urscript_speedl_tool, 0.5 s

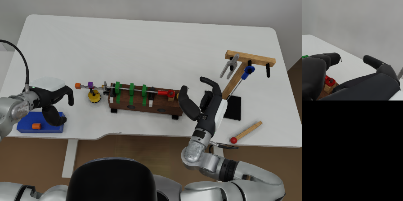R 168 628 375, -42 2 91, 87 -27 41, 42, tips -10 81 195, -13 142 197, -17 98 120, -37 101 116, -58 102 120. L -234 724 324, 19 98 -6, 25 1 97, 45, tips -6 74 201, -4 133 205, 5 92 125, 26 97 121, 46 100 126. Camera 868, 5 89 45, 100 -5 0

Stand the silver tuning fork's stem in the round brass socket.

speedl(in_tool([-0.024, 0.104, -0.015, -0.62, 0.09, 0.22]), a=5) # right
rq_move(144) # right
set_thumb([0.000, 0.000, 0.000]) # right
set_index([0.000, 0.000, 0.000]) # right
set_middle([0.000, 0.000, 0.000]) # right
set_ring([0.000, 0.000, 0.000]) # right
set_little([0.000, 0.000, 0.000]) # right
speedl(in_tool([0.000, 0.000, 0.000, 0.00, 0.00, 0.00]), a=5) # left
rq_move(130) # left
set_thumb([0.000, 0.000, 0.000]) # left
set_index([0.000, 0.000, 0.000]) # left
set_middle([0.000, 0.000, 0.000]) # left
set_ring([0.000, 0.000, 0.000]) # left
set_little([0.000, 0.000, 0.000]) # left
